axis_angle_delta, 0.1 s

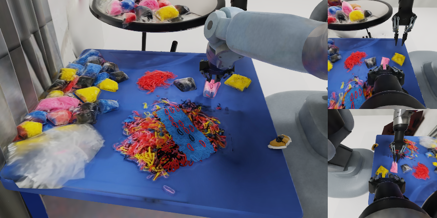R 246 -150 85, 0 57 -82, 100 0 0, 29. L 320 -53 40, 0 -57 -82, -100 0 1, 14. Camera 420 707 558, 4 -77 -64, -100 -6 1

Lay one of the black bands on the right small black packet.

right position: 0.0 0.0 0.0; gripper: 3.0
left position: 1.1 5.0 0.4; rotation: -0.06 -0.09 0.99 5.6; gripper: 1.6
